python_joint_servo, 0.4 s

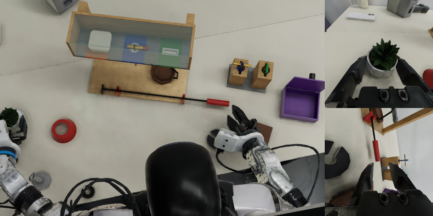R joints 22 -48 8 -44 -27 22 9, 234 -183 54, 88 16 -45, 48 -27 83, 33. L joints -17 47 29 37 -21 14 -39, 317 402 29, 88 0 -47, 0 -100 0, 58. Camera -5 42 1085, 27 -4 -96, -16 -99 0
right.servo_j([0.389, -0.842, 0.132, -0.760, -0.472, 0.388, 0.162])
right.gripper.move(0.033)
left.servo_j([-0.294, 0.827, 0.504, 0.650, -0.366, 0.245, -0.686])
left.gripper.move(0.058)

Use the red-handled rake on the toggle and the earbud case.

right.servo_j([0.319, -0.856, 0.242, -0.770, -0.592, 0.463, 0.198])
right.gripper.move(0.034)
left.gripper.move(0.018)
